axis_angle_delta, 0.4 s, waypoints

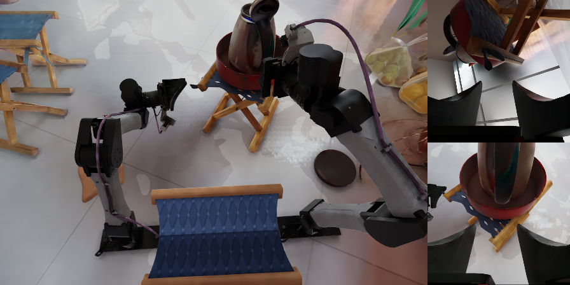R 328 -170 412, 94 20 -27, 21 -98 1, 69. L 475 100 267, 9 -99 4, 57 2 -82, 51. Camera -141 16 850, 52 -2 -85, -6 -100 -2

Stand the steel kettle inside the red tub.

right position: -0.4 -0.8 0.6; rotation: 0.34 -0.35 -0.88 2.2; gripper: 7.0
left position: 0.0 0.0 0.0; gripper: 5.2
